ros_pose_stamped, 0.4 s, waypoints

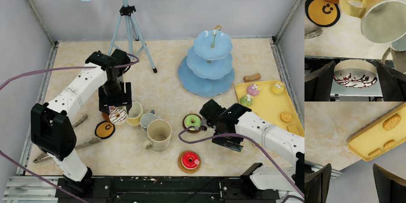R 174 -286 100, 27 -35 -90, 87 -32 38, 66. L 247 174 158, 0 -2 -100, 12 -99 2, 66. Camera -172 9 979, 49 4 -87, 1 -100 -4
right_pose: {position: {x: 0.1739, y: -0.2858, z: 0.1003}, orientation: {x: 0.812, y: 0.539, z: 0.017, w: 0.226}}
right_gripper: {position: 0.0663}
left_pose: {position: {x: 0.2470, y: 0.1738, z: 0.1576}, orientation: {x: 0.998, y: 0.059, z: 0.000, w: 0.011}}
left_gripper: {position: 0.0664}

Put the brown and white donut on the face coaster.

right_pose: {position: {x: 0.1767, y: -0.2747, z: 0.0973}, orientation: {x: 0.953, y: 0.212, z: 0.101, w: 0.190}}
right_gripper: {position: 0.0665}
left_pose: {position: {x: 0.2580, y: 0.2349, z: 0.1240}, orientation: {x: 0.996, y: 0.088, z: -0.015, w: 0.000}}
left_gripper: {position: 0.0634}
